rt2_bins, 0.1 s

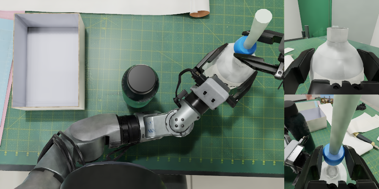R 299 -199 233, 35 84 -42, 92 -39 -1, 35. L 289 -219 144, 72 -68 14, -69 -73 0, 75. Camera 149 2 784, 10 -4 -99, 3 -100 5

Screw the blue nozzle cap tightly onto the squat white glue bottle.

0 128 128 128 128 128 128 255 128 128 128 128 128 128 62
